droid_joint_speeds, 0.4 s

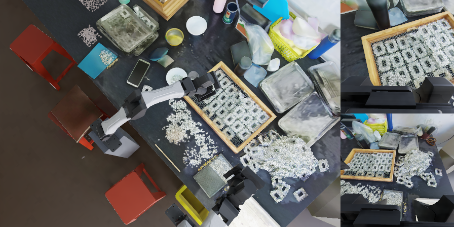R joints 1 72 71 -41 0 -1, 336 -300 214, 74 2 -67, 3 -100 1, 74. L joints -20 136 123 -41 1 2, 531 106 64, 53 -22 -82, -39 -92 0, 45. Camera 141 -60 1320, 15 16 -98, 73 -68 0

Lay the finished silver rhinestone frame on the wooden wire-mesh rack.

[0.00, 0.00, 0.00, 0.00, 0.00, 0.00, 0.00, 0.00, 0.01, -0.17, 0.17, -0.01, 0.01, 0.54]
